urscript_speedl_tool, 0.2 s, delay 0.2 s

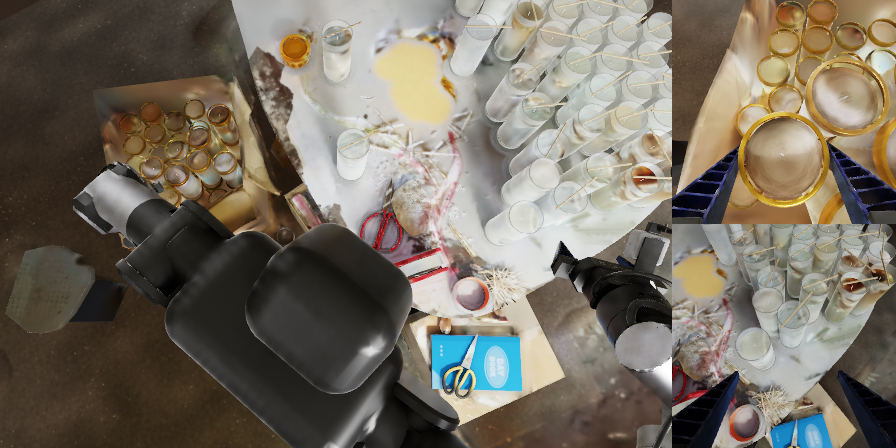R 451 730 115, 18 70 69, 97 0 -26, 102. L -613 1265 395, -31 77 55, 87 0 50, 82. Camera 1023, 0 98 22, 100 0 0

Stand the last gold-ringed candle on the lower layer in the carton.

speedl(in_tool([0.000, 0.000, 0.000, 0.00, 0.00, 0.00]), a=5) # right
rq_move(1) # right
speedl(in_tool([0.006, 0.003, -0.051, 0.00, 0.00, 0.00]), a=5) # left
rq_move(49) # left
